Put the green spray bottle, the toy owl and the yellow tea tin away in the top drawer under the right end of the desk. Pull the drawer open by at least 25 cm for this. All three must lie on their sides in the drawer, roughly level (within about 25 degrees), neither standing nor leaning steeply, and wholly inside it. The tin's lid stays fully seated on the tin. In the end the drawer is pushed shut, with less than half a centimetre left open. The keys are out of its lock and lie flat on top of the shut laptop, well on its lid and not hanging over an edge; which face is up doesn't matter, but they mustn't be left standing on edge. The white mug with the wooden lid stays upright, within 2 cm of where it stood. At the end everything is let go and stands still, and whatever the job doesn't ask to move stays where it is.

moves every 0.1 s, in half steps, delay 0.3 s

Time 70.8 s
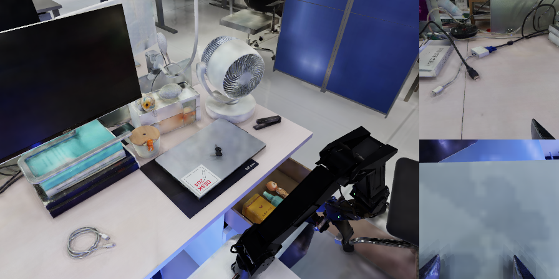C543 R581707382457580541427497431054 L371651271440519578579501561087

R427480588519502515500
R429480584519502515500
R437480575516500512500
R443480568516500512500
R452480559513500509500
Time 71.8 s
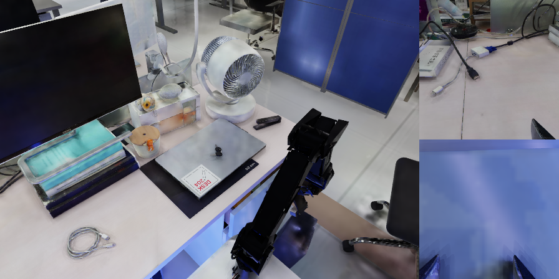C543 R555707410450571550427497431054 L371651271440519578579501561087

R480482528509498505500
R481480526510496507500
R480480525513496507500
R480478525513494507500
R480478525513494507500
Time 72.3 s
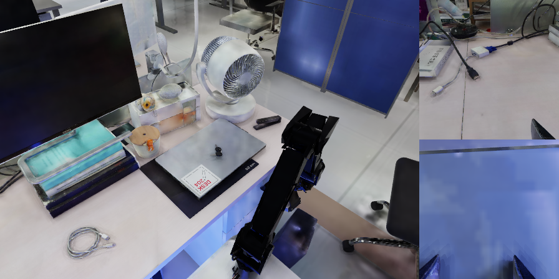C543 R551708414451572550426496433054 L371651271440519578579501561087

R478478524513494507500
R478478524513494507500
R478476524513494507500
R478476524514492508500
R478476524514492508500
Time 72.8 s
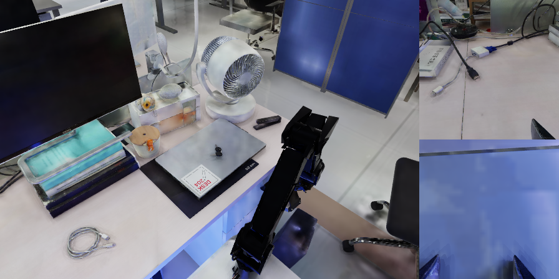C543 R552708415452572550425496434054 L371651271440519578579501561087

R485472516514492508500
R492468509514494508500
R511456488513494509500
R530450468509496508500
R536460460504496504500
R531472460
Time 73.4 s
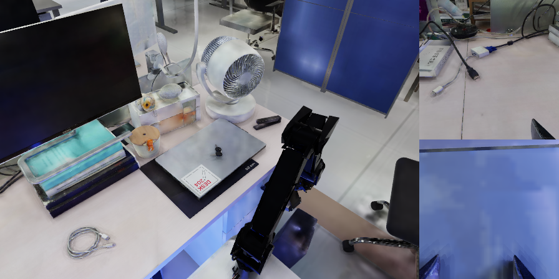C543 R552706415451570551426497432054 L371651271440519578579501561087

R513478477
R504484490
R500488500
R497488503
R497490503
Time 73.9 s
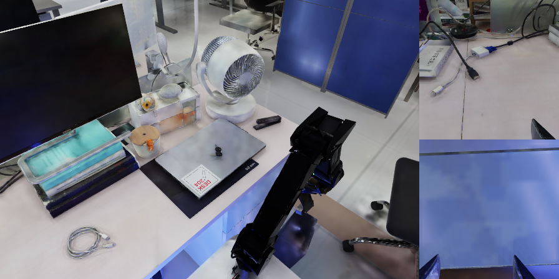C543 R559700407449568552427497432054 L371651271440519578579501561087

R497490503
R497490503
R497490503
R497490503
R497490503
R497494503
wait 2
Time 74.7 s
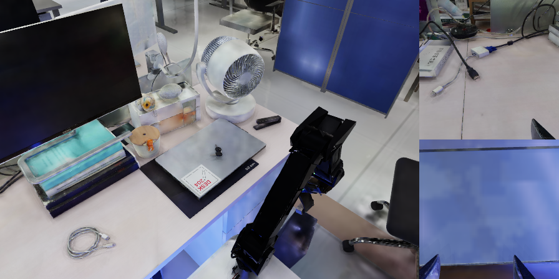C543 R559699407448568552427497431054 L371651271440519578579501561087

hold
hold
hold
hold
hold
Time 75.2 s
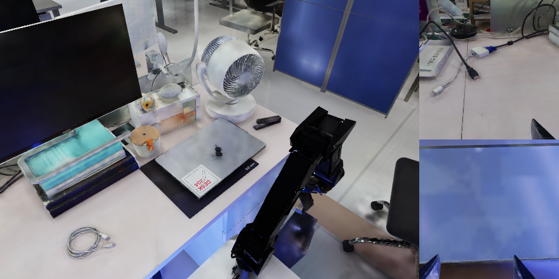C543 R559699407448567552428497431054 L371651271440519578579501561087

hold
hold
hold
hold
hold
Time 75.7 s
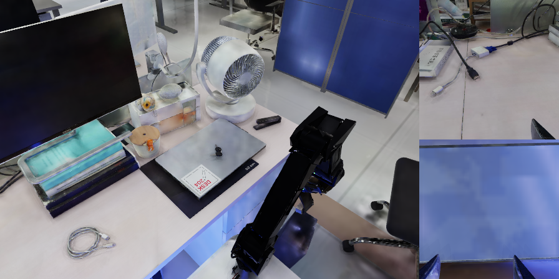C543 R559699407448567553428497431054 L371651271440519578579501561087

hold
hold
hold
hold
hold
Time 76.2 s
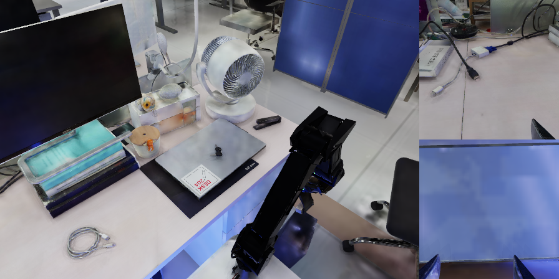C543 R559699407448567553428497431054 L371651271440519578579501561087

done
